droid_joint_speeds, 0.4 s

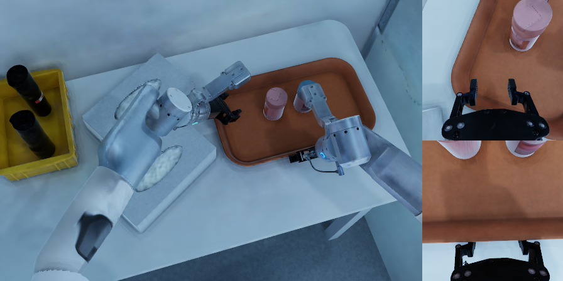R joints 34 52 -41 -100 119 57 -66, 445 -285 25, 30 1 -95, 4 -100 0, 63. L joints -72 2 81 -46 -42 32 -29, 595 -127 71, 33 -60 -73, -92 -38 -10, 43. Camera 97 38 1049, 39 -9 -92, -24 -97 0

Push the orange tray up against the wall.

[0.48, -0.24, -0.33, 0.56, -0.15, 0.10, 0.25, 0.10, 0.00, 0.00, 0.00, 0.00, 0.00, 0.00, 0.00, 0.37]
